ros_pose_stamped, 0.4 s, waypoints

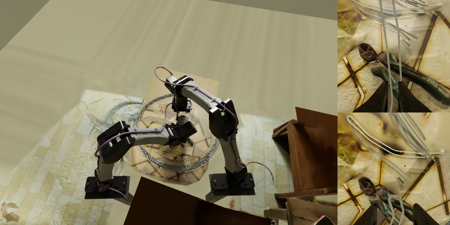R 356 -81 127, 6 -9 -99, -12 -99 8, 34. L 255 -60 82, 58 -15 -80, -32 -95 -5, 10. Camera -178 -7 983, 53 0 -85, -2 -100 -2
right_pose: {position: {x: 0.3558, y: -0.0814, z: 0.1267}, orientation: {x: 0.997, y: -0.060, z: 0.035, w: 0.043}}
right_gripper: {position: 0.0343}
left_pose: {position: {x: 0.2554, y: -0.0598, z: 0.0820}, orientation: {x: 0.934, y: -0.162, z: 0.318, w: 0.027}}
left_gripper: {position: 0.0099}

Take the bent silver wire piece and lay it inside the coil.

right_pose: {position: {x: 0.3564, y: -0.0819, z: 0.1258}, orientation: {x: 0.996, y: -0.060, z: 0.047, w: 0.035}}
right_gripper: {position: 0.0340}
left_pose: {position: {x: 0.2553, y: -0.0596, z: 0.0821}, orientation: {x: 0.934, y: -0.162, z: 0.318, w: 0.027}}
left_gripper: {position: 0.0000}
